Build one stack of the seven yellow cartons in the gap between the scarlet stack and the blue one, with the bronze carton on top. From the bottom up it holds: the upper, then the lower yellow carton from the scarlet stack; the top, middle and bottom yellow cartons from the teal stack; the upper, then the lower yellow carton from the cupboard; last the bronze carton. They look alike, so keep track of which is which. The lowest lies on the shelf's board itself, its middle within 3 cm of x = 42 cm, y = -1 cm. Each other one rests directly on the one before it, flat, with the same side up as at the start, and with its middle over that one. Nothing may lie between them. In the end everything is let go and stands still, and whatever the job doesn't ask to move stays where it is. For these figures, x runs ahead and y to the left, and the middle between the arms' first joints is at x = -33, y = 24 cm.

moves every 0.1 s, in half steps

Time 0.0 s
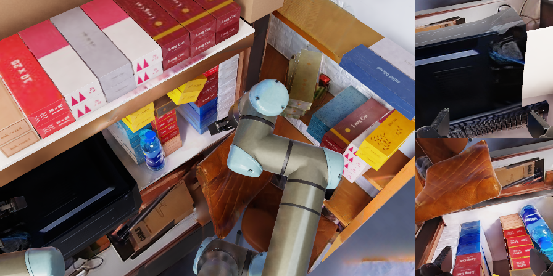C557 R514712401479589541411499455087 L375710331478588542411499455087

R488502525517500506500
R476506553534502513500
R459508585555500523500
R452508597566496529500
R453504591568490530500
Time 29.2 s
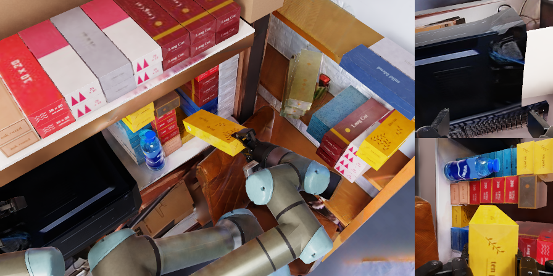C557 R521733401446551566467414539046 L375710331478588542411499455087

hold
R493502506
R487504512503500499490
R476506523
R475506527
R468504535
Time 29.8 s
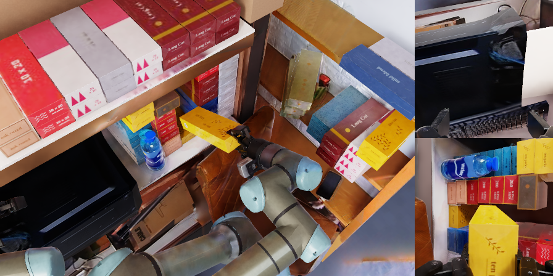C557 R517734404446551567467414538046 L375710331478588542411499455087

R468502539
R465502540
R469504537
R478514530
R486522525
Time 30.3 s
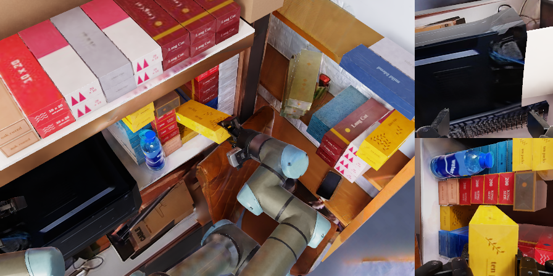C557 R510735413446551567467414538046 L375710331478588542411499455087

R491534518
R489538517
R487548517
R487552518
R481558523
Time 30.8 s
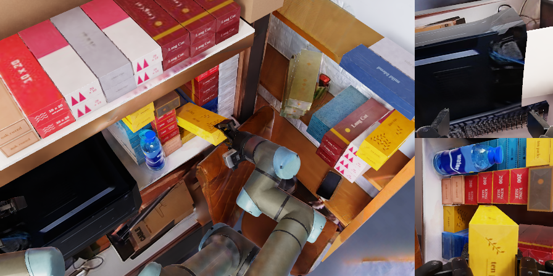C557 R508745418446551567467414538046 L375710331478588542411499455087

R477560528502500501490
R473560532503500503490
R472560534505500504490
R469556537506500507490
R469556537507500505490
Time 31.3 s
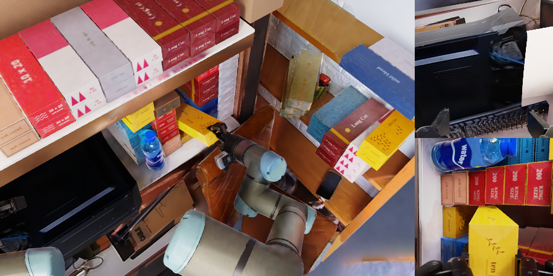C557 R502757425445547569469412535046 L375710331478588542411499455087

R461556547510500508490
R455558556513500511490
R447556566516500515490
R446552569516500515490
R440546573515500512490
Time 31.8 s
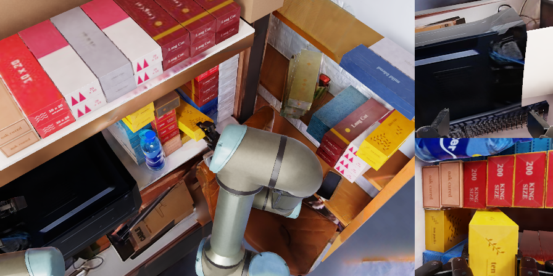C557 R491770438441534573477406525046 L375710331478588542411499455087

R440542573511500511490
R438536573510500508490
R438534573508500507490
R446526563507500505490
R457518552
